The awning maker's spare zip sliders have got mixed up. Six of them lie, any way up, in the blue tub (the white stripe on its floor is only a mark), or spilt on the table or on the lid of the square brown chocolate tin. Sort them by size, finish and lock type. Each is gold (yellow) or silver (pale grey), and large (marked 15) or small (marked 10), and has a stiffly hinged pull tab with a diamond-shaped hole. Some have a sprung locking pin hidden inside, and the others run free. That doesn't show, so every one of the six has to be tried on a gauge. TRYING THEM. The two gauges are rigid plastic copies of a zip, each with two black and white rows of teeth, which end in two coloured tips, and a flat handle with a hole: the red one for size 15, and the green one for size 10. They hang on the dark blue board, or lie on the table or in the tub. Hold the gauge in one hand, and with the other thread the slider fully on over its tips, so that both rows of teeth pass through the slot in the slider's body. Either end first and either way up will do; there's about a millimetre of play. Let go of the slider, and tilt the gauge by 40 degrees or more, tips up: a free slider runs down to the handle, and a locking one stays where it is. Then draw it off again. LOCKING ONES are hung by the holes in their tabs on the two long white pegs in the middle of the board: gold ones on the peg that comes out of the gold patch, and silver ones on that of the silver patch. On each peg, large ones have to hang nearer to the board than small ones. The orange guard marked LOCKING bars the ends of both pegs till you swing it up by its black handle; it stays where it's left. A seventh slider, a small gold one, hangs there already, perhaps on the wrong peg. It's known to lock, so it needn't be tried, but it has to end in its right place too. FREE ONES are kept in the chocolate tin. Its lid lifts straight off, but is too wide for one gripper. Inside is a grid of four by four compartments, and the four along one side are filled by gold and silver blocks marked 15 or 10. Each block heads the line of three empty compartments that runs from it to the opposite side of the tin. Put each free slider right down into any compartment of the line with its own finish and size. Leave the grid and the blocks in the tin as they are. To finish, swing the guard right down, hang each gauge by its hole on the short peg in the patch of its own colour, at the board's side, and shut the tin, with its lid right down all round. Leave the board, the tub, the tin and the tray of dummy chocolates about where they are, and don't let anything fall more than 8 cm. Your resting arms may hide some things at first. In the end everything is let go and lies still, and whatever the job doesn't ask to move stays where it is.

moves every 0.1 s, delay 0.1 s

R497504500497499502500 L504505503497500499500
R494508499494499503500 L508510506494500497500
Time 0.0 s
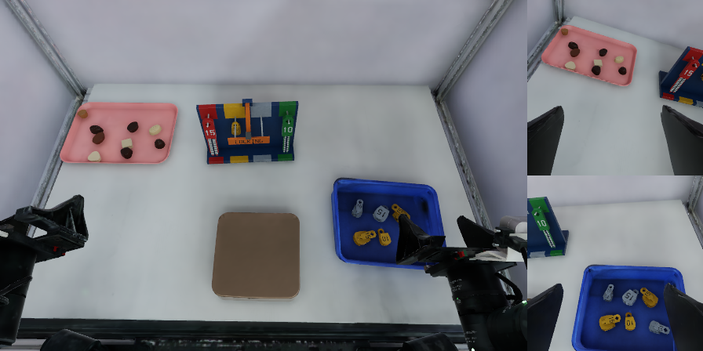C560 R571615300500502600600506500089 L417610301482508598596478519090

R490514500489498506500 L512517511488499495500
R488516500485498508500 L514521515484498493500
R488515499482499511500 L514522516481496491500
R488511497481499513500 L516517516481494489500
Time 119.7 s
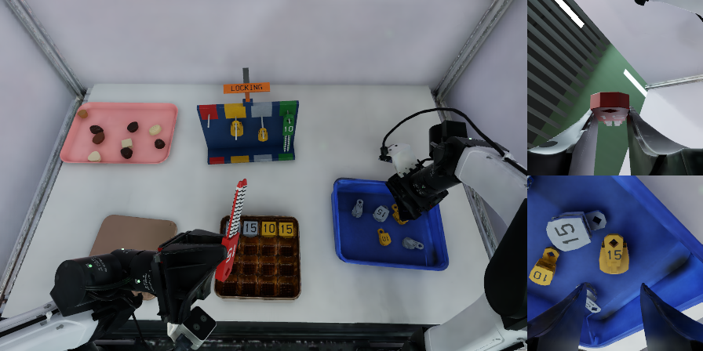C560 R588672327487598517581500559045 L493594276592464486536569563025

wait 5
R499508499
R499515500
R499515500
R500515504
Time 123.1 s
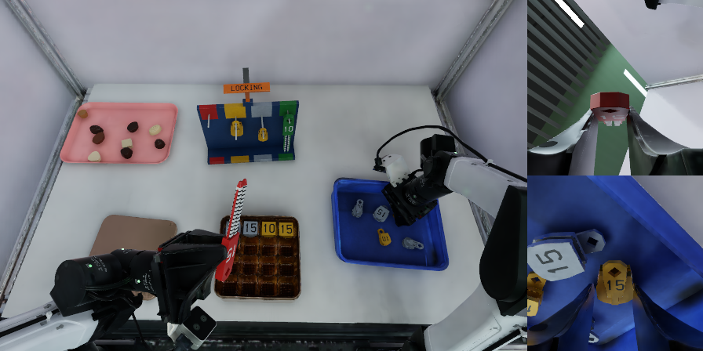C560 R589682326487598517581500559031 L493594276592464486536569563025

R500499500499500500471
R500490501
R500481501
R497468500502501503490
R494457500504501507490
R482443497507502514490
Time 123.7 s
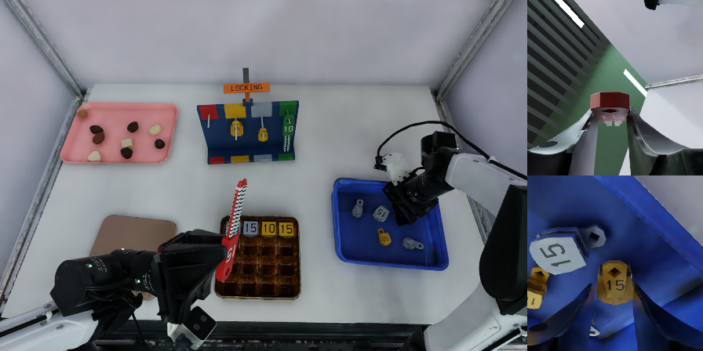C560 R588680326487598514581502559031 L493594276592464486536569563025

R469430497510503520490
R458423495512504524490
R451422492511504526490
R446425488509504527490
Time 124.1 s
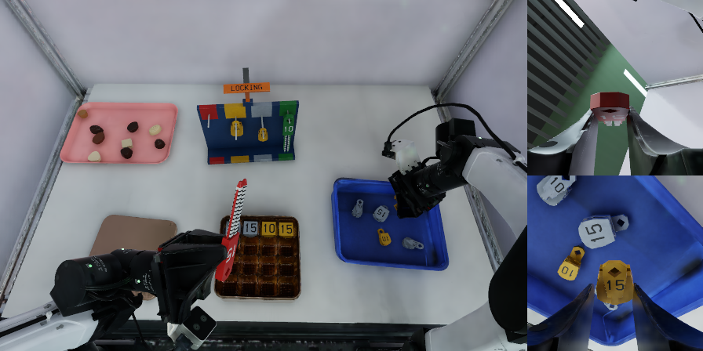C560 R582665325475594521582509557031 L493594276592464486536569563025

R443426487508503527490
R454445489506502521490
R452443489507501521490
R451441488507502521490
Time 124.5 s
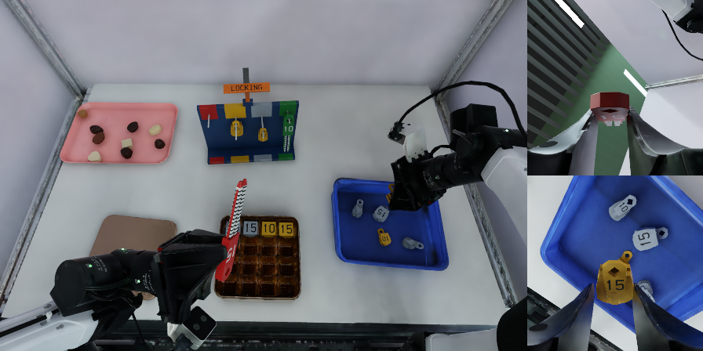C560 R571649322459587528581521555031 L493594276592464486536568563025

R445432487508502523490
R455441491509501519490
R455439489509502520490
R454439488508502521490
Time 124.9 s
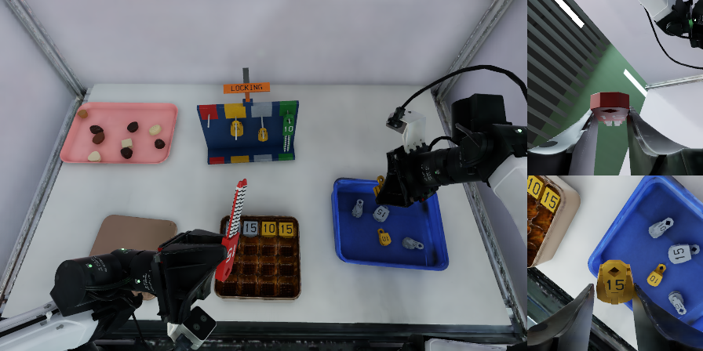C560 R560636320448579533579530554031 L493594276592464486536568563025

R447432486508502524490
R456441489508501520490
R456437489509501521490
R455435491510502521490
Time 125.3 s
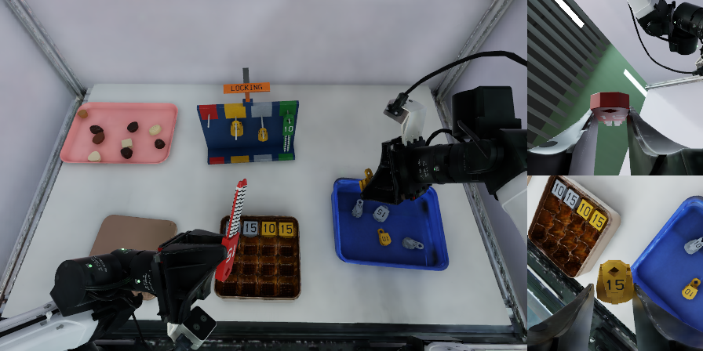C560 R549624316438569537575540552031 L493594276592464486536568563025

R447429490511501524490
R458438492512500520490
R458433492513501521490
R457430492513502522490
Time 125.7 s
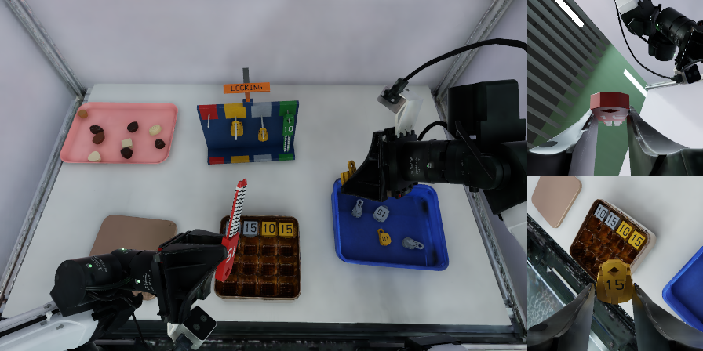C560 R537612313430559540570549552031 L493594276592464486536568563025

R449424489514502524490
R461434491514501520490
R464430493515504521490
R464428494515506522490
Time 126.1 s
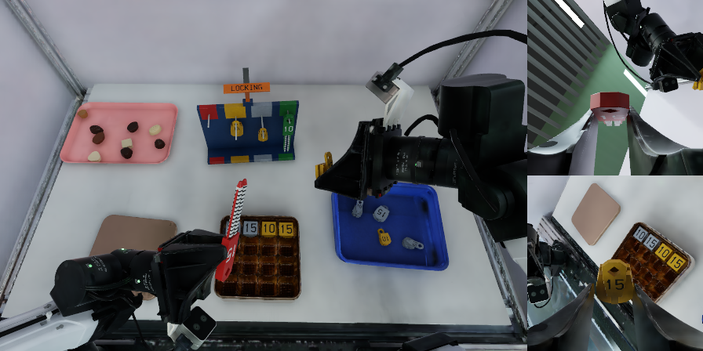C560 R524600310422545542562557554031 L493594276592464486536568563025

R455422491515506525490
R465432491515505521490
R468427492515507524490
R470428492516508526490
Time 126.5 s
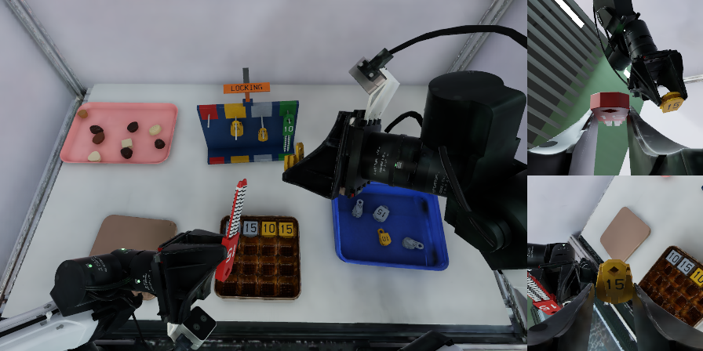C560 R511589306417532545554563555031 L493594276592464486536568563025

R464424488517508530490
R472438484516506527490
R486454489513507523490
R498469494510508518490
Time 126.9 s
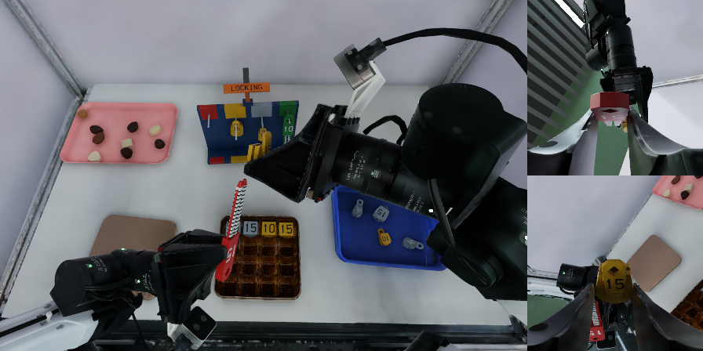C560 R500578302414514549545567559031 L493594276592464486536568563025

R501474495509506515490
R501475492509504513490
R501475490510503513490
R501476489510503512490
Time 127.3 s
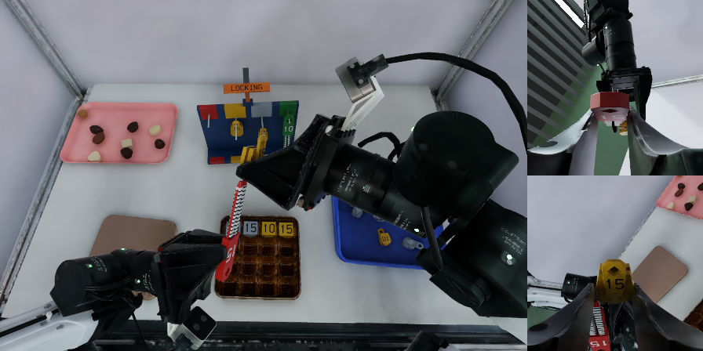C560 R498578301416508553543569558031 L493594276592464486536568563025

R501477489509502512490
R502477490508501510490
R502478491507500509490
R502479491506499508490
